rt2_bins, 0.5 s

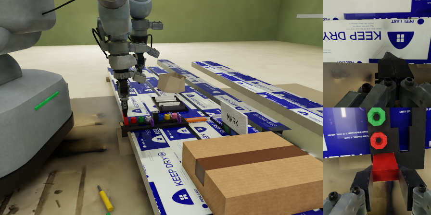R 254 102 129, 3 -3 -100, 22 -97 4, 28. L 293 284 197, -3 9 -100, 25 -96 -9, 0. Camera 379 -722 448, 1 94 -34, 100 -1 0

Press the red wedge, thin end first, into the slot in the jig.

0 127 131 131 129 128 130 143 128 128 128 128 128 128 255
